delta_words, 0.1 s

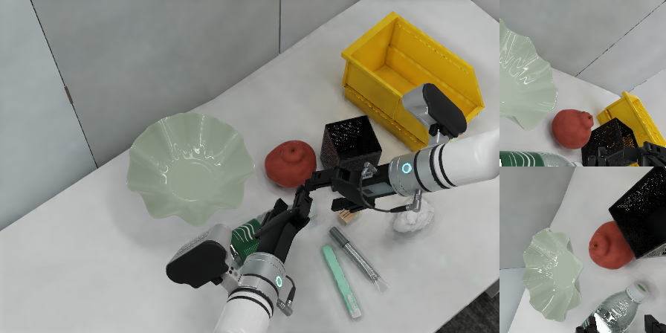R 112 888 463, -66 73 18, 71 68 -17, 55. L 57 864 439, 29 38 88, 67 -74 11, 33. Camera 1011, 0 87 50, 100 0 0

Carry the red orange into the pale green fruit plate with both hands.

R left 6 up 1 away 10 tipnear 2 cw 7 tipright 5 close 1 L left 9 down 4 away 9 tipnear 3 ccw 5 tipright 3 close 1
